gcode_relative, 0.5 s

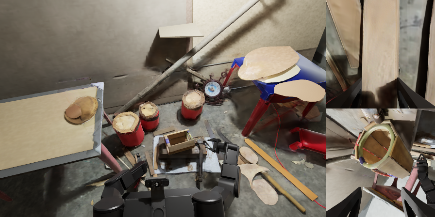R 487 -376 287, 50 73 -47, -86 35 -37, 54. L 438 175 38, 29 18 -94, 32 -94 -8, 46. Camera -94 -33 1430, 65 -1 -76, -5 -100 -3

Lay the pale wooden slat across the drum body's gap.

T1 G91 G1 X0.0 Y0.0 Z0.0 A0.0 B0.0 C0.0 S54.7
T2 G91 G1 X45.8 Y-44.4 Z99.2 A3.3 B2.5 C-6.9 S39.4
